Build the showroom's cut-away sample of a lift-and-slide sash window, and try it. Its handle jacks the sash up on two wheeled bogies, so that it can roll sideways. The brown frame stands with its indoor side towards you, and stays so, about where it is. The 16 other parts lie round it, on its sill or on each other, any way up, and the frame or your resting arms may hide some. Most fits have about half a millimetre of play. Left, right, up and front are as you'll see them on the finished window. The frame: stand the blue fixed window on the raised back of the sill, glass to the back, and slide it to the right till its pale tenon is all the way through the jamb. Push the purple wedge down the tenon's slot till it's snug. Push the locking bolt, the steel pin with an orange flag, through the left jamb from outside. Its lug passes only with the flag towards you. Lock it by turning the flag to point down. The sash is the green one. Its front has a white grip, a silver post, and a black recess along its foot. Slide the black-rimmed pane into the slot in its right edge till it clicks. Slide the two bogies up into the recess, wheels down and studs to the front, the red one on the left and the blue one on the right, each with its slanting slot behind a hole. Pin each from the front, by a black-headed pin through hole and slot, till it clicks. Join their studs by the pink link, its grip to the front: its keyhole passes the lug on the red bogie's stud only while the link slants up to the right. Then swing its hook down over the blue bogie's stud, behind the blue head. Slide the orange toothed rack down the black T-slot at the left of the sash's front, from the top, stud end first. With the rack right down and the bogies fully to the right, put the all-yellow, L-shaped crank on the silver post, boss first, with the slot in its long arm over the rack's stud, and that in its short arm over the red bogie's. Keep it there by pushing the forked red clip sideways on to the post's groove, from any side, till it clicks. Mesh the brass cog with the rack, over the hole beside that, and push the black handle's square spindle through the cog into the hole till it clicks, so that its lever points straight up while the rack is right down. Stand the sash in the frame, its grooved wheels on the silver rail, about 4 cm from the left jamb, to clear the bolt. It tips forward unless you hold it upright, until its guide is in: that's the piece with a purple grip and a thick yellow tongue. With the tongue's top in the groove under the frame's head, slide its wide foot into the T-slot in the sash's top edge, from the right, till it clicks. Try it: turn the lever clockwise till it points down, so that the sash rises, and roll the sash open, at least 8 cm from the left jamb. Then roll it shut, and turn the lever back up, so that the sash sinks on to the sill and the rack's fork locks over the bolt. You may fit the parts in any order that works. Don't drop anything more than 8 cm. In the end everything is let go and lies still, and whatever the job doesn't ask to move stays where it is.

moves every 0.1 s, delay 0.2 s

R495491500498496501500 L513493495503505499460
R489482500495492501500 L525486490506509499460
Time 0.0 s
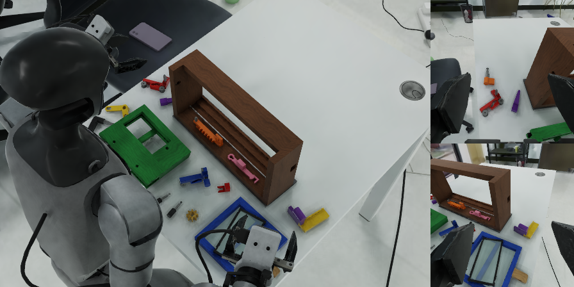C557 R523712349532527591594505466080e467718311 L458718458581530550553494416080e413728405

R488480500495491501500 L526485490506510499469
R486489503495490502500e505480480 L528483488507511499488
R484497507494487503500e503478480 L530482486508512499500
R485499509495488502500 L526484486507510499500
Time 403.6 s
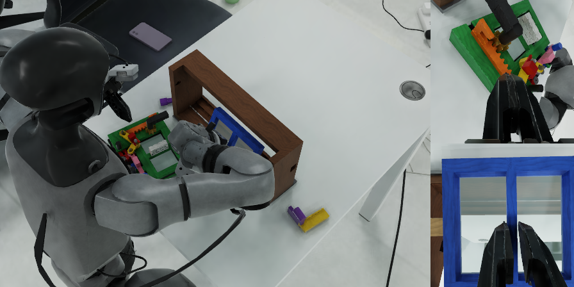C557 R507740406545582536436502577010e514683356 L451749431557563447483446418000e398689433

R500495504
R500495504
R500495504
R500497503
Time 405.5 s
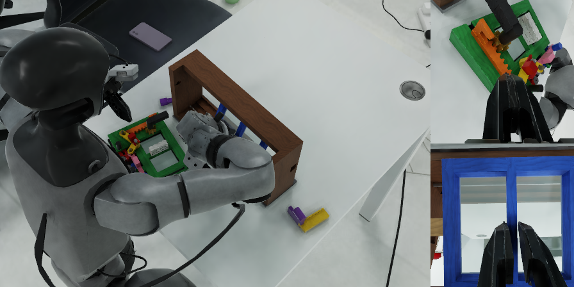C557 R511737411546581537436501577010e514680358 L451749431557563447483446418000e398689433

R506499504
R506499504
R504499503
R502499502
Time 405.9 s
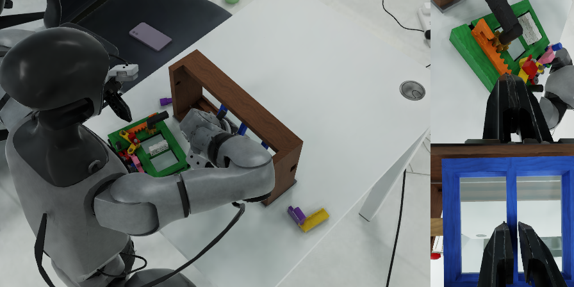C557 R512737412546581538436501577010e514679358 L451749431557563447483446418000e398689433

hold
hold
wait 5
R502498501502501498491
R503495503504501496491
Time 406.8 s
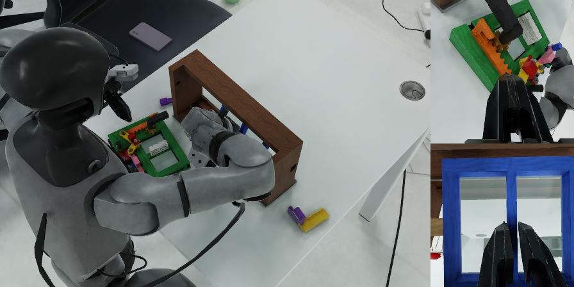C557 R513737413546581537436501577010e514679358 L451749431557563447483446418000e398689433

R505496504507500493491
R506498504508500491491
R506498506509500490491
R507498506509500490491
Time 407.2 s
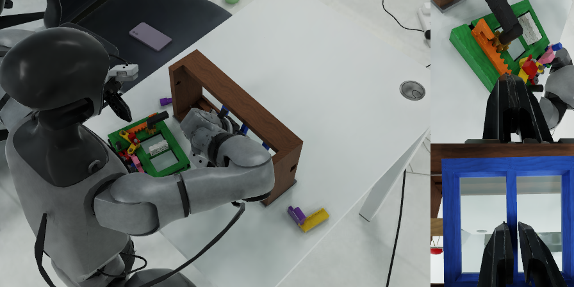C557 R514736413550577540437501577010e513680359 L451749431557563447483446418000e398689433

R507498506509500490491
R507498506510500490490
R508498507510500490491
R508497507510500490491
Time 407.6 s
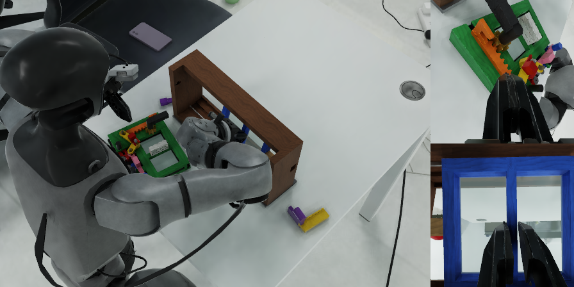C557 R516737415558567546437501577010e513684359 L451749431557563447483446418000e398689433

R506497504507500493491
R505497504506500493490
R505497504507500493491
R506497504507500493491
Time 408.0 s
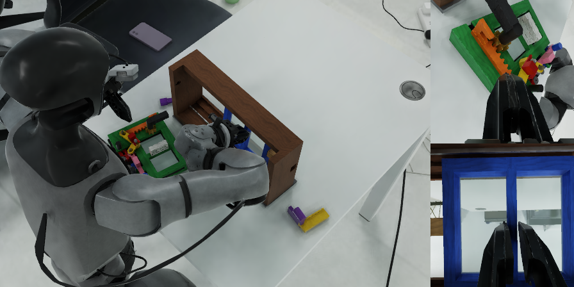C557 R517737417563558551437500577010e512687360 L451749431557563447483446418000e398689433

R505499503505499495491
R505500502503499497491
R504501500
R503501499
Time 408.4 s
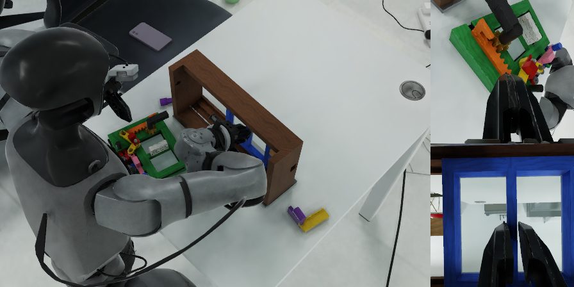C557 R519737418567551554437500578010e511689361 L451749431557563447483446418000e398689433

R502501499
R502501499
R502501498
R502500498
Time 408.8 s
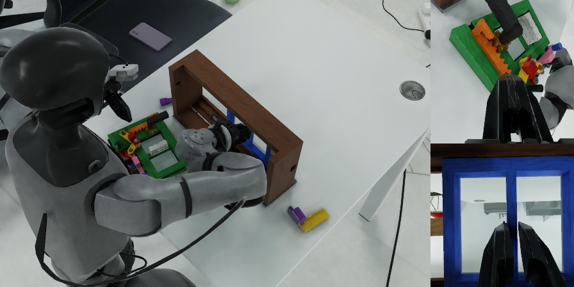C557 R519737418567550555437500577010e511690361 L451749431557563447483446418000e398689433

R502500498
R502500499
hold
hold
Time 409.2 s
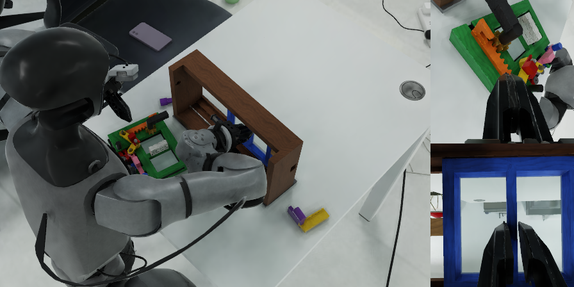C557 R519737418567550555436500577010e511690360 L451749431557563447483446418000e398689433

hold
R503500497
R505500495
R505500494
R503500497
R502500497
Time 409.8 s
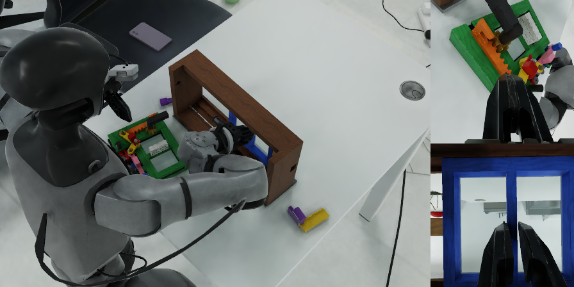C557 R520737417567550555436500577010e512690360 L451749431557563447483446418000e398689433

R502500497
R503500496
R503500496
R502500497
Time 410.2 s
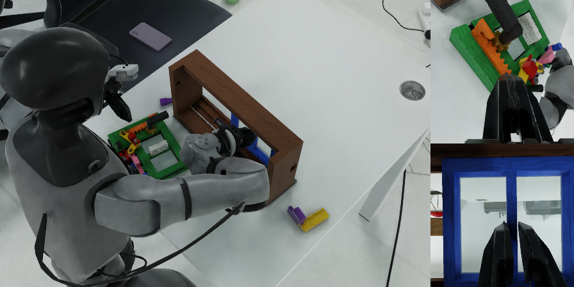C557 R521737416567549555436500577010e512689358 L451749431557563447483446418000e398689433

R502500497
hold
hold
hold
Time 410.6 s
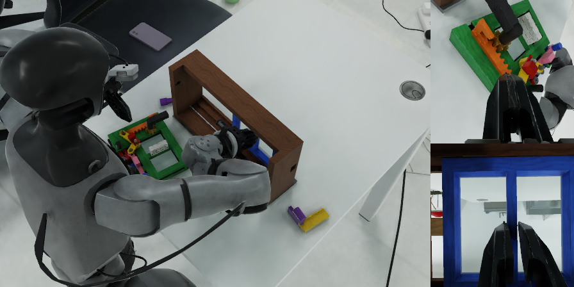C557 R522737415567549556436500577010e513689357 L451749431557563447483446418000e398689433

hold
R504500496
R508500492
R509500490
R508500490
R504500494
R503500496
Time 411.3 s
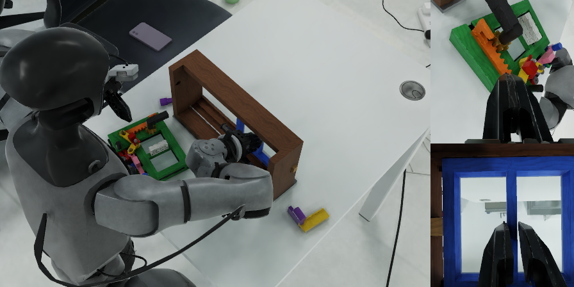C557 R525737412567550555436500577010e514688355 L451749431557563447483446418000e398689433

R504499496
R505500495500501499491
R505501495
R506501495499503499491
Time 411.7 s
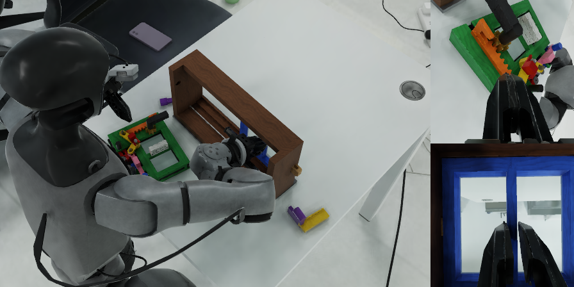C557 R526737410567550555436500577010e514687352 L451749431557563447483446418000e398689433

R507501494498504499491
R508502493498504499491
R510502492498505499491
R510502491498505499491
R510502491498505499491
R510502491498505499491
R510502491498505499491
R510502492498505499491
R510502491498505499491
R510502491498505499491
R510502492498505499491
R509502492498505499491
R509502493498505499491
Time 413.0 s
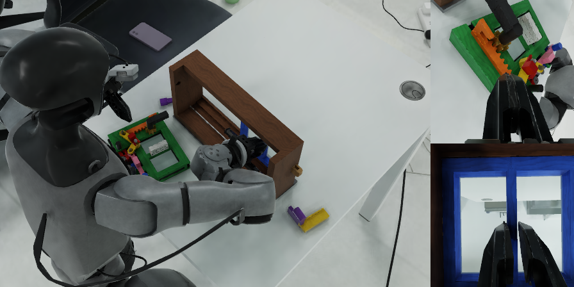C557 R526737409567549556436500577010e514687352 L451749431557563447483446418000e398689433

R508501493498505499491
R508501493498505499491
R508501493498505499491
R508501493498504499491
R508501493498504499491
R508501493498504499491
R508501493498505499491
R508501493498505499491
R508501493498505499491
R503500497499502500491
R498499502500499500491
R499499501500499500519
R499500501500500500519
R498500501500500501514
R494502503
R493502504500497502500
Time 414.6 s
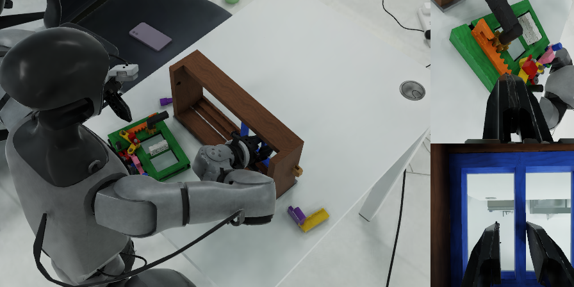C557 R528736408569548554438501578027e515687351 L451749431557563447483446418000e398689433

R494502504500497501500
R494502503
R491498498
R489495494
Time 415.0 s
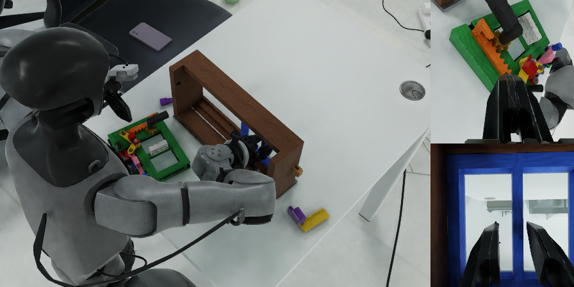C557 R528736409568548555437501578027e515687352 L451749431557563447483446418000e398689433

R489495494
R492495494
R492495495
R493495495
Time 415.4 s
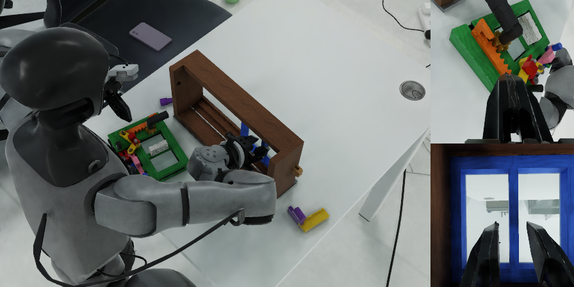C557 R525735407568549555437501577027e515686351 L451749431557563447483446418000e398689433

R493496496
R495497496
R495497496
R495497496
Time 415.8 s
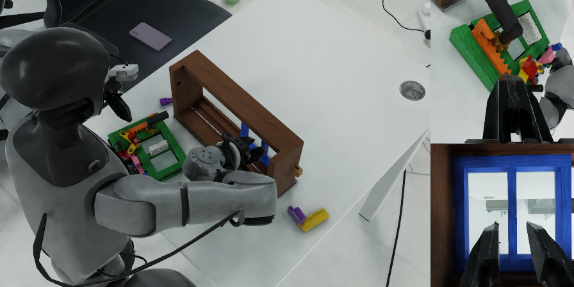C557 R523734406568549555437501577027e515686350 L451749431557563447483446418000e398689433

R494498496
R496499498
R497499499
R498500499
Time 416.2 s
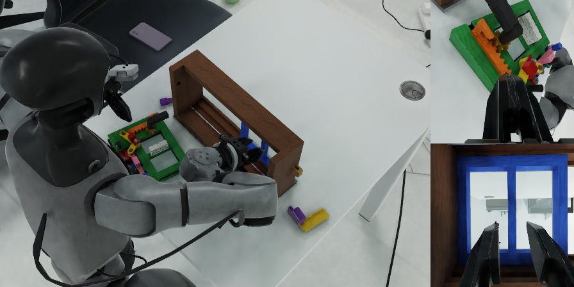C557 R522733405568549555437501577027e515685350 L451749431557563447483446418000e398689433

hold
hold
hold
hold
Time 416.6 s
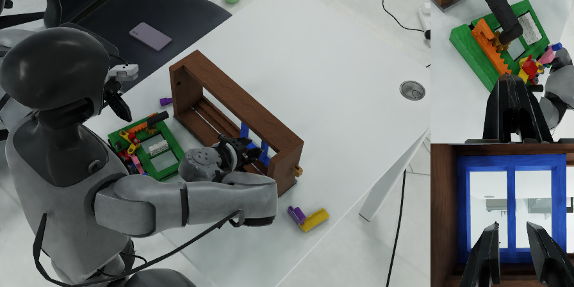C557 R521733405568549555437501577027e515685350 L451749431557563447483446418000e398689433

hold
hold
hold
L497494497499500500536
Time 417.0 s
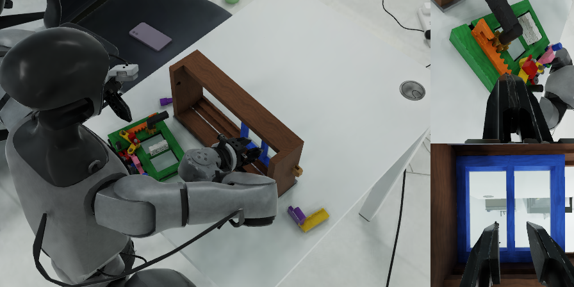C557 R521732405568549556436501577027e515685350 L451749431557563447483446418000e397688433

L494489494499500500536
L491479491503497502525
L490473490507495503506
L495476494511492505500
L502482498512492505500
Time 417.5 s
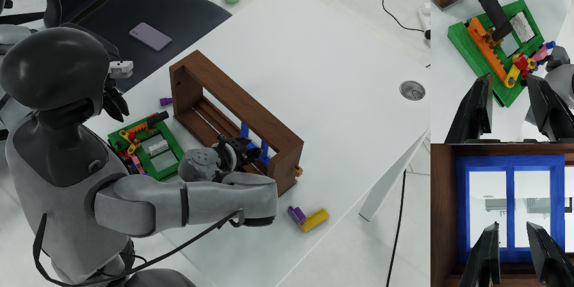C557 R521732405568549556436501577027e515685350 L448744431557566451486449415035e395684431

L507490507514491506500
L509495513514490506500
L511501518515489507500
L512504523515489507500
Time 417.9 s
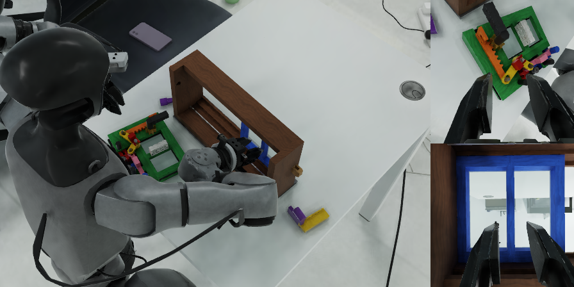C557 R521732405568549556436501577027e515685350 L449738432557576469498464407035e391675428

L515510526515489507500
L517515530515489507500
L516518531514490506500
L513518528511492505500
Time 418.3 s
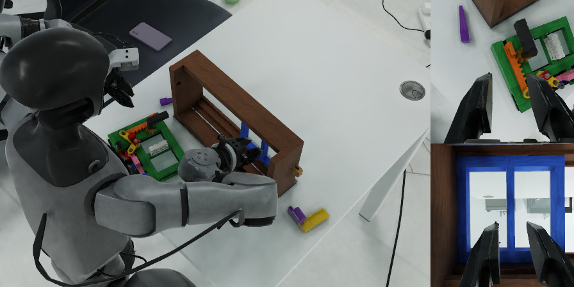C557 R521733405567549556436501577027e515685350 L454740440554583491511482402035e393677430

L510515524509494504500
L507511519507495504500
L505510515505497502500
L505509512503498501500
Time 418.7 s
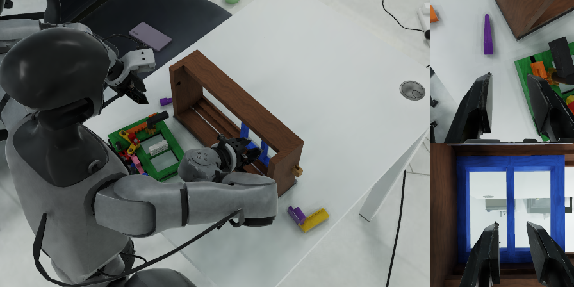C557 R521733405567549556436501577027e515685350 L460746447551586505520494402035e399684434

L505508511
L504507509
L505505508503500500500
L505504507
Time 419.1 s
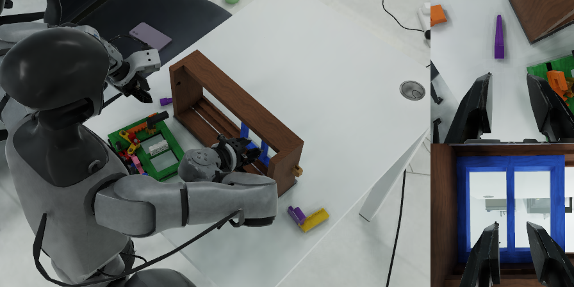C557 R521733405567549556436501577027e515685350 L462750451549587509523497403035e402687435

L505504507
L505504507
L505502505
L503499503
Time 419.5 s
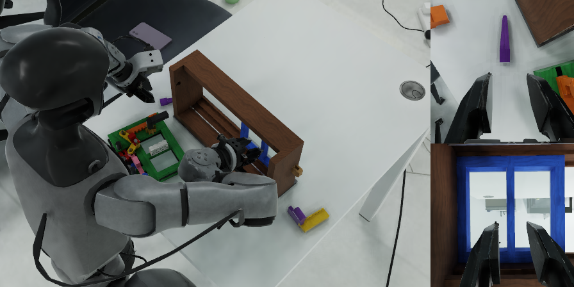C557 R521733405567549556436501577027e515685350 L463752453549587510524498403035e404689435

L502498503
L502498502
L502498502
L502498502
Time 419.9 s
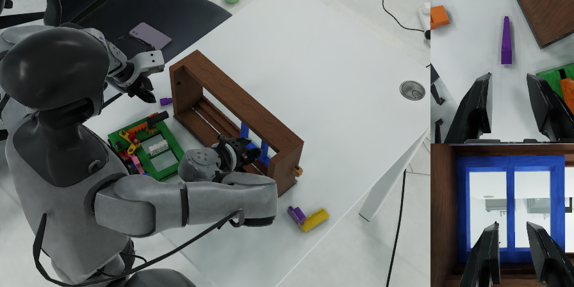C557 R521733405567549556436501577027e515685350 L463753453549587510524498403035e405689436

L502498501
L502499501
hold
hold
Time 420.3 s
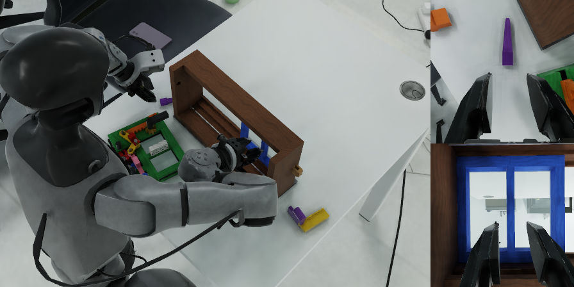C557 R521733405567549556436501577027e515685350 L464752454549587511523499403035e405690436

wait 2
L505507501
L508512502
L507514503
L503514503
L502512502
L502511501
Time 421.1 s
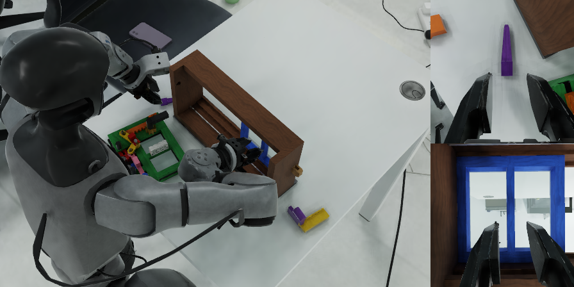C557 R521733405567549556436501577027e515685350 L467755454550586511523499403035e408692436

L501509501
L501509501
L501509501
L500508500
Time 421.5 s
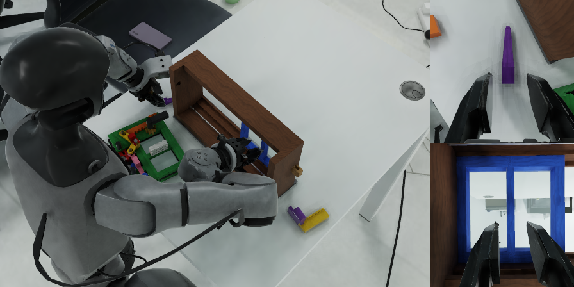C557 R521733405567549556436501577027e515685350 L469758455550586511523499403035e410694436

L499506500
L499505499
L499504499
L498503499
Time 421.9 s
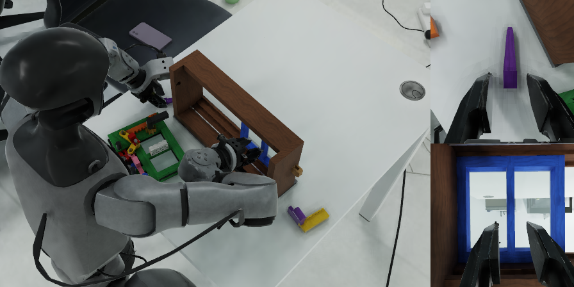C557 R521733405567549556436501577027e515685350 L469760455550586511523499403035e411696436

L498503499500500501465
L498503498500500501465
L498503498499500501479
L498503498499500501487
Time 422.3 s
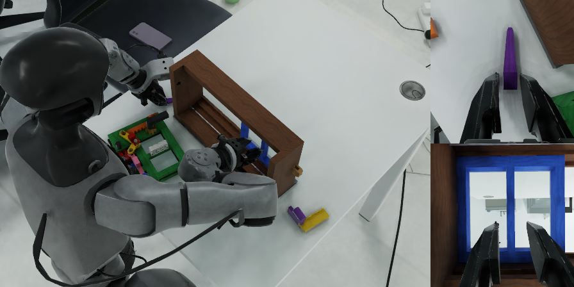C557 R521733405567549556436501577027e515685350 L470760455550586511523499403017e411696436

L498502498499500501487
L498502499500500501487
L498502498
L498502498
L498502498
L498502499
L498502499
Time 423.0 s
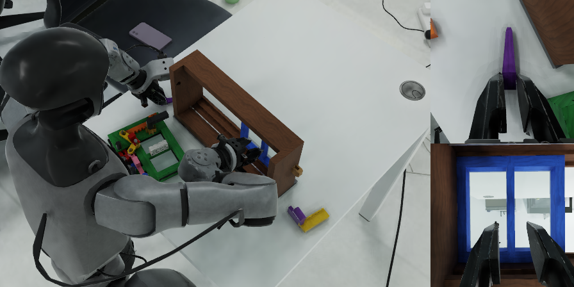C557 R521733405567549556436501577027e515685350 L470760455550586512523500403013e411696436

L498502499
L499502499
L499502499
L499502499
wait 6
L499490499
L499479499
L498474498499502500490
L501470501501503496490
L495473499502508495490
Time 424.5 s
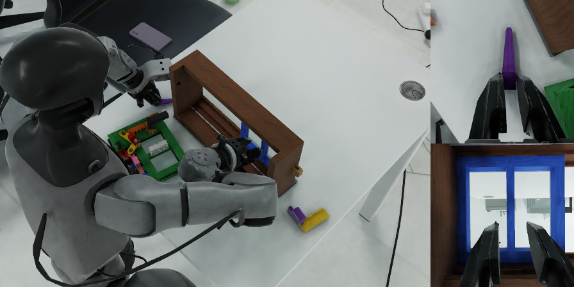C557 R521733405567549555436501577028e515685350 L466759454546588510523499403013e410694436

L489475497502511495490
L483480495502516494490
L477485493502519494490
L487488496502515494490
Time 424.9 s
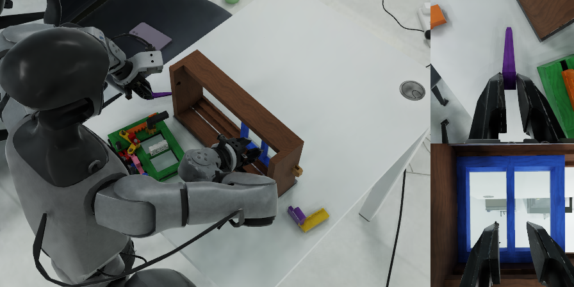C557 R521733405567549555436501577028e515685350 L460752453547588506515498401013e404688435

L491491496503515494490
L490494496502514495490
L485495498503513496490
L495494501503509495490
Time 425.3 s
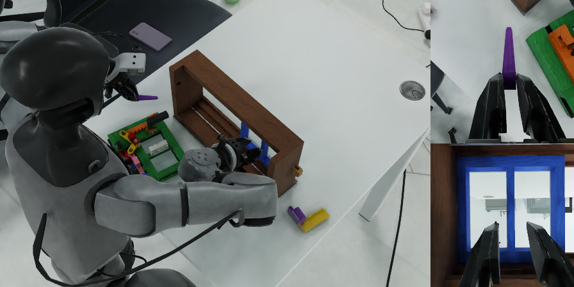C557 R521733405567549555436501577028e515685350 L452751450550587496497497400013e397684433

L498498502503507496490
L498501503503506496490
L497502503503506497490
L499501503502506497490
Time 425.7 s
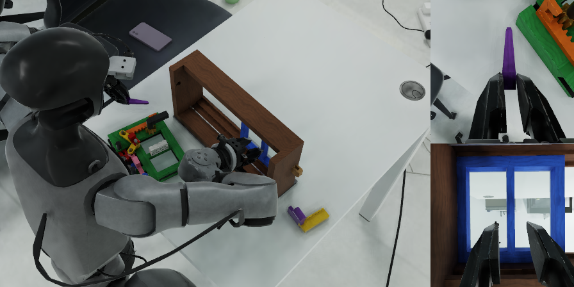C557 R521733405567549555436501577028e515685350 L448752449551586491486497401013e394683431

L500501503502505497490
L500501503502504497490
L499501503502504497490
L500500503502504497490
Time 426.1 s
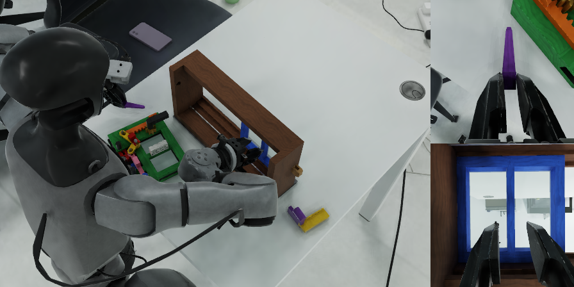C557 R521733405567549555436501577028e515685350 L445755448551585488481498402013e394684431

L502498504502503497490
L503496504502502497490
L504495504502501498490
L504495504502500498490
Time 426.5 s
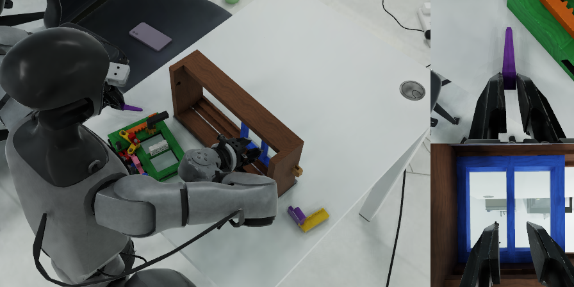C557 R521733405567549555436501577028e515685350 L444756448551585486477498403013e394684431

L503495505502500498490
L504495505502500498490
L504495504502500498490
L502496504
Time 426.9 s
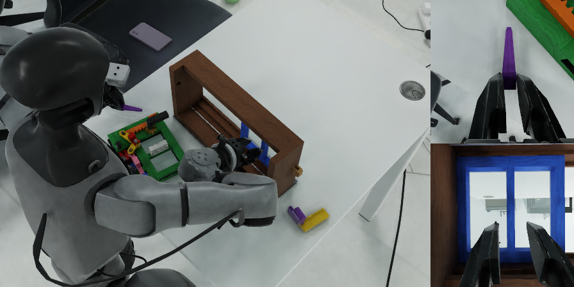C557 R521733405567549555436501577028e515685350 L444756448551585486477498403014e394684431

L501498502
L501498501
hold
hold
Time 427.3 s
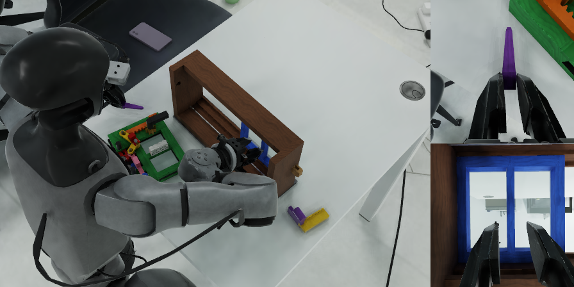C557 R521733405567549555436501577028e515685350 L445755449552584487477499403014e394684431

hold
L500505500
L500508500500500499490
L500510500
L499511500500500499490
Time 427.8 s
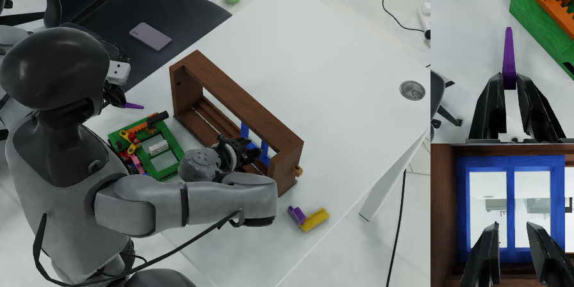C557 R521733405567549555436501577028e515685350 L445755449553584487477500403014e394685431

L499508500
L498508499
L498508499
L498508498
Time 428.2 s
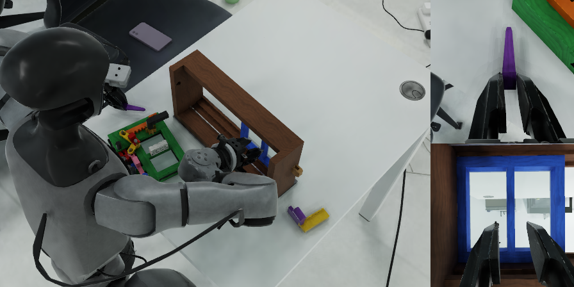C557 R521733405567549555436501577028e515685350 L446758449554583488477501403014e395687431

L498507499
L498505498
L498504498
L498503498
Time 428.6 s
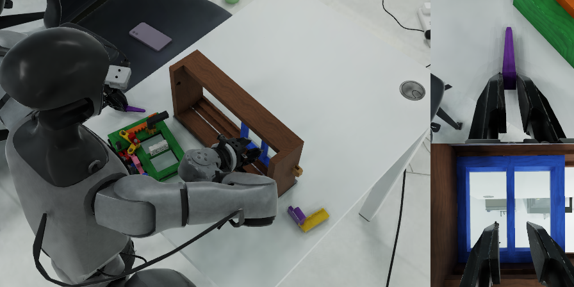C557 R521733405567549555436501577028e515685350 L446760449554583488477501403014e395688432

L498503498
L498503498
L499502498
L499501499
hold
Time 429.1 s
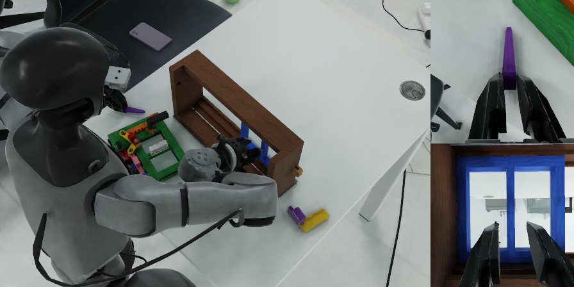C557 R521733405568549555436501577028e515685350 L445760449554583488477500403014e395688432

L500500500
L501499501
L501499501500500500514
L501499501500500500511
L501499501500500500508
hold
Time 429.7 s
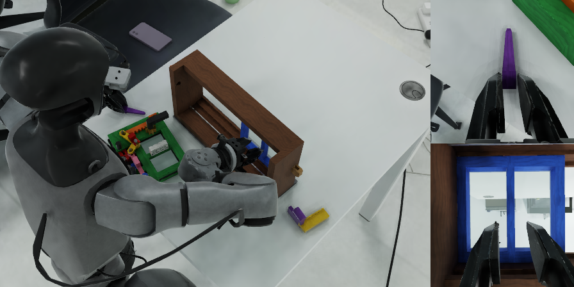C557 R521733405568549555436501577028e515685350 L445760449554583487477500403020e395688432

hold
hold
L497493501
L493488502
